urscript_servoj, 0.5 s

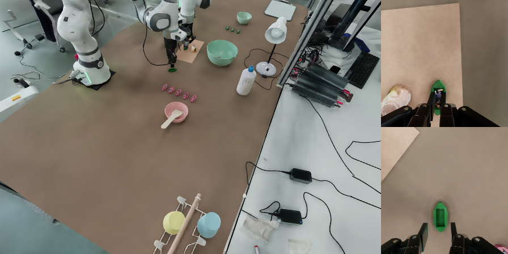R joints 30 11 11 -147 -23 156 15, 330 -238 49, 7 -10 -99, 75 -65 12, 37. L joints -39 34 -21 -116 21 146 13, 300 14 25, -1 0 -100, -100 -6 1, 11. Camera 861 -1142 883, -21 53 -82, 89 45 6
servoj([0.5313, 0.1885, 0.1940, -2.5717, -0.4022, 2.7204, 0.2535]) # right
rq_move(148) # right
servoj([-0.6767, 0.5986, -0.3669, -2.0332, 0.3691, 2.5541, 0.2246]) # left
rq_move(222) # left

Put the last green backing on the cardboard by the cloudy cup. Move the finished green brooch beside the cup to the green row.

servoj([0.4430, 0.2490, 0.2307, -2.5718, -0.2156, 2.8063, 0.0561]) # right
servoj([-0.6831, 0.5975, -0.3614, -2.0328, 0.3828, 2.5533, 0.2151]) # left
rq_move(139) # left
